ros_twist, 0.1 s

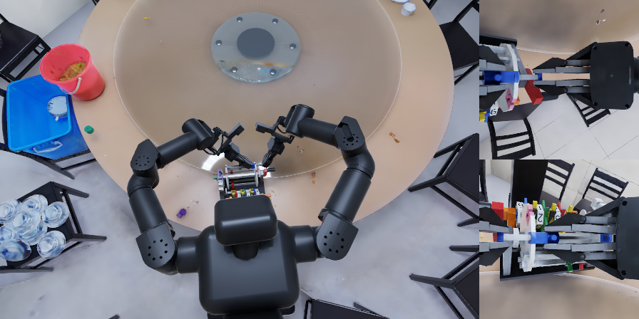R 358 -130 174, -61 50 -62, 72 1 -70, 12. L 361 -49 177, -50 -71 -50, -71 1 70, 18. Camera 10 4 1258, 33 -1 -94, -9 -100 -2

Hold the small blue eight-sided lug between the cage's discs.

right_twist: {linear: {x: -0.001, y: 0.016, z: 0.001}, angular: {x: 0.00, y: 0.00, z: 0.00}}
right_gripper: {position: 0.000}
left_twist: {linear: {x: 0.000, y: 0.000, z: 0.000}, angular: {x: 0.00, y: 0.00, z: 0.00}}
left_gripper: {position: 0.000}
